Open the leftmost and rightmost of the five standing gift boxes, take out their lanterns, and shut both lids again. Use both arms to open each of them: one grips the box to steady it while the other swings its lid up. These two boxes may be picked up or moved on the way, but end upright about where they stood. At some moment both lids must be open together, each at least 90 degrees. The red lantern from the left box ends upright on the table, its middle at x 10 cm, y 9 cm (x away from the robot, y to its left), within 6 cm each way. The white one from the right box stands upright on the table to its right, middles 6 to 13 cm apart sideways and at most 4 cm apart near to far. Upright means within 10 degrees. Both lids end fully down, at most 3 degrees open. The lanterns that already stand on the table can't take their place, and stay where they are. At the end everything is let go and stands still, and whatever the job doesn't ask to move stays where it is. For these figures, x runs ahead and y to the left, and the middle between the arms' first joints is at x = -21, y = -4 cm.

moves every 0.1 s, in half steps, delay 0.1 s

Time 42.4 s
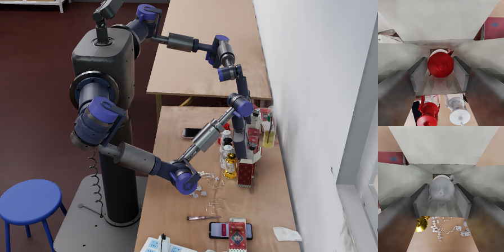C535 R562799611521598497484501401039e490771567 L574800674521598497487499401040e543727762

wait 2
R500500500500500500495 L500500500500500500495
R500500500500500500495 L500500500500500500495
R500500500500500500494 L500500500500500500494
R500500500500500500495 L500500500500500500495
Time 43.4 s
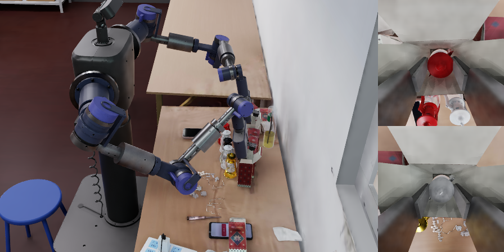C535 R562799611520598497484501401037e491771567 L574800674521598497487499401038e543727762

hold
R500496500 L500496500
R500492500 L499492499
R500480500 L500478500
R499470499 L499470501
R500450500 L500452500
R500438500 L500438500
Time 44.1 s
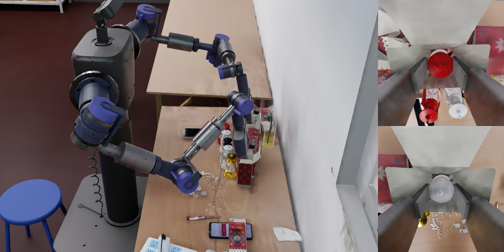C535 R562796610520598497483500401037e492769567 L574796674521598497487500401038e544725762

R501424501 L501422499
R501416501 L501414499
R501410501 L501410499e506476489
R500408500 L500410497e506478486
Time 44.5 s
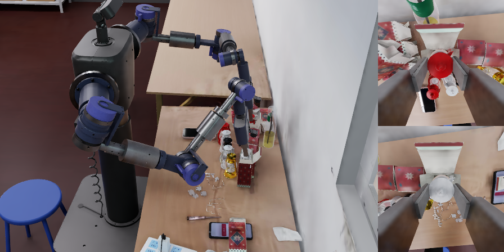C535 R562780610520598496483500401037e498761569 L574780674521598497487500401038e545718761

R500418500 L499420499
R501428501 L500428500
R501450501 L500450500
R500468500e504484516 L501468499
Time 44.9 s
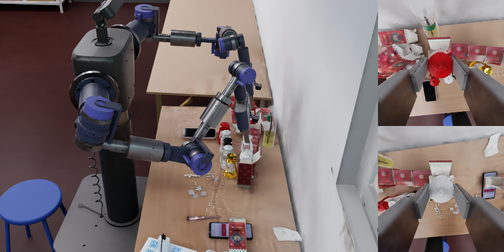C535 R562764610521598497483500401037e504752572 L574764674521598497487499401038e546712759

R500486500e497496514 L500486500
hold
hold
hold
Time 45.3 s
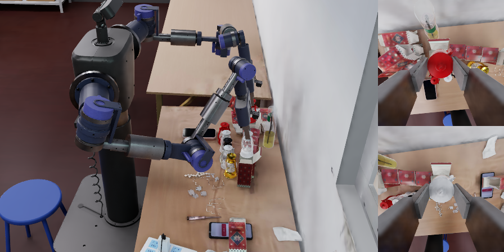C535 R562761610521598497483501401037e505749574 L574762674521598497487499401038e546711758

hold
R490500510500494500500 L489500500500506500500
R481502518500488500500 L476502498500512500500
R463502536500476500500 L449504500500524500500
R444504552500464500500 L428504501500534500500
R427506569500454500500 L408504501500544500500
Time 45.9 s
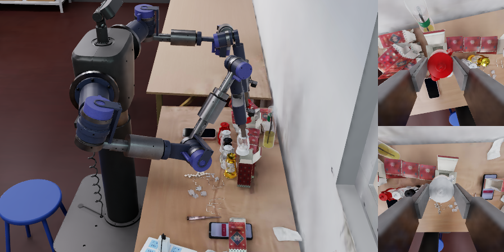C535 R556761615521598500496501400037e503751576 L566761673521598494474499404038e546712760

R419506577500448500500 L397506500500550500500e494538508
R416506580500446500500 L392506502500550500500e493546501
R416506580500448500500 L391508500500550500500
R419514574500448500500 L400518498500550500500
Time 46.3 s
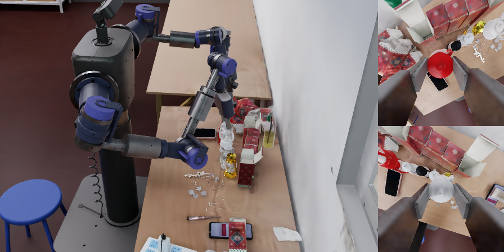C535 R540762631520598507534500406037e497755582 L545763674518598487441500419038e545719762

R423524567500446500500 L407530496501550501500
R432548553500448500500 L425554495501550501500e482576493
R440566542500448500500 L438574494500548500500e430698451
R453582526500458500500 L451586495500536503500
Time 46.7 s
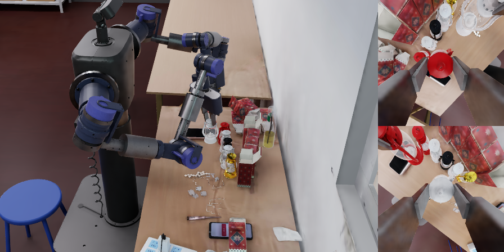C535 R524769644516598514568500427037e491761585 L528770673512598482415501447038e541731761

R465590515500468500500e478552457 L456592495500526506500e400668469
R476588507499482501500e481546455 L476582498499514501500e418614494
R484582501499492501500 L476582498500504503500
R487570501 L487568501
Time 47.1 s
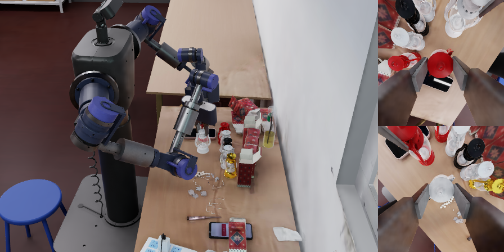C535 R517787648512598517581500442037e485770578 L520788672507598481407500462038e524764754

R492562500 L489558503
R494542500 L493540501e470530512
R496526499e503508477 L496524501e472526503
R497512500e510500482 L497510500
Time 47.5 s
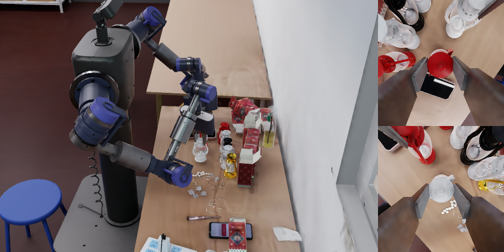C535 R515798648511598517582500443037e481776574 L519798672508598481407500463038e518770758

L499504501
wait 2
R500502500 L500502500
R500504500 L500504500
R500506500 L500504500
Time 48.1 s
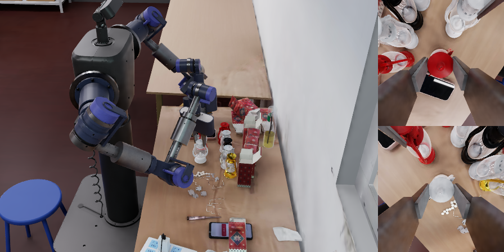C535 R515799648512598517582500443037e482776572 L518799672508598481407500463038e516772758

R500504500 L500506500
R500504500e511498486 L500506500e483516494
R500506500e513496485 L500506500e479520493
R501506499 L499506499
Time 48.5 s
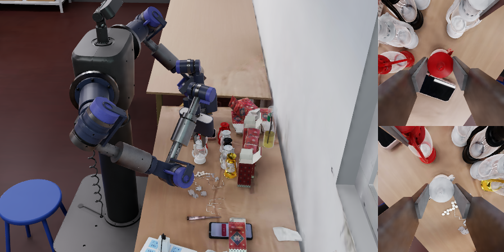C535 R515800648512598517582500443037e483776571 L519801672508598481407500463038e515773758

R501506499 L500504500
R500504500 L500504500
R500504500 L500506500e484514496
R500506500 L500506500e482516493
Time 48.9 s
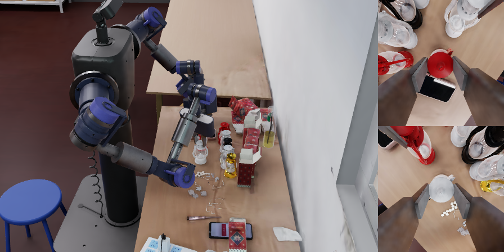C535 R515800648512598517582500443037e484776570 L519801672508598481407500463038e513775758

R500506500e509498489 L499506499
R500500500 L500500500
R500500500 L500500500
L500500500
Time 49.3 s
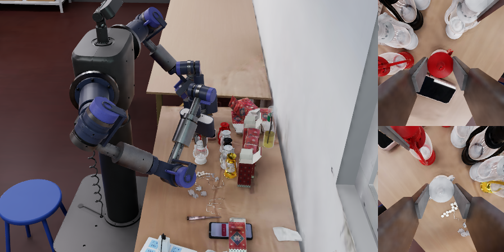C535 R516801649513598517582500443037e485775569 L519801672508598480407500463038e511776757

L500496500
hold
hold
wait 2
R500500500500500500514 L500498500500500500514
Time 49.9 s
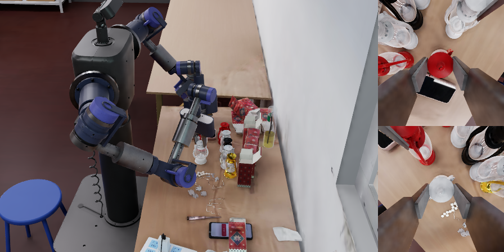C535 R516801649512598517582500443037e485775569 L519801672508598480407500463038e511776757

R500500500500500500513 L500500500500500500513
hold
hold
hold
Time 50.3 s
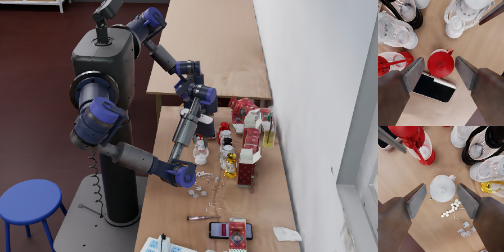C535 R516801649512598517582500443050e485775569 L519802672508598481407500463051e511776757

hold
R500496500
R500492500
R500478500 L500496500
R501466499 L500492500
R511448492500508500500 L500480497e492506477
R520436486501514499500 L500470494e493506465
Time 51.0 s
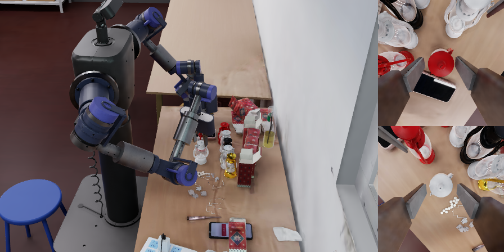C535 R516797647512598516581500442050e487773570 L519800672508598481407500463051e512776755

R538428473501524499500 L513456485497496497500
R550424462501532499500 L526444478494492494500
R563436450501538499500 L543444464492484489500
R570448440500540497500 L556448454489476486500e508486451
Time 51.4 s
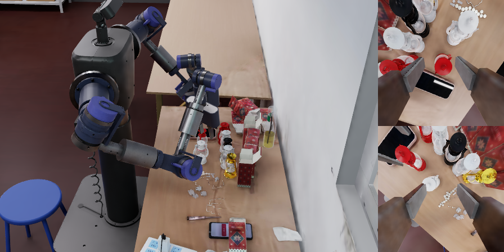C535 R524782641515598515569500427050e493767572 L523791669512597479409502458051e513775748

R577466430500542497500 L554460438485470481500e493496448
R580480424501542499500 L547472425482464479500
R583488422500542500500 L538482415482464476500
R583490422500542500500 L532488410482464476500
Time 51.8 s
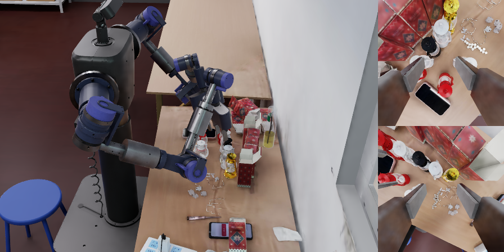C535 R540775627520597510544500410050e498763567 L533784655531591473423508437051e512773737

R585490430500542497500e511488486 L528492408480464477500
R590490437500542497500e511486497 L528492408480464477500e469500435
R597492456501542499500 L526494410482464476500e471494430
R604492468501540499500 L525496408483464477500
